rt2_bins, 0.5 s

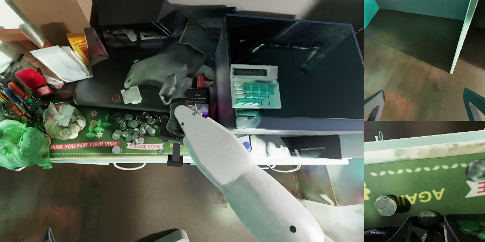R 743 -329 14, 0 1 -100, 44 90 0, 35. L 594 299 -233, 78 8 -62, -1 -99 -14, 89. Base. Camera 657 -256 590, 21 -19 -96, -36 -93 10

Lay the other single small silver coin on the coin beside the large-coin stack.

0 121 138 141 127 128 128 152 128 128 128 128 128 128 2 128 128 128
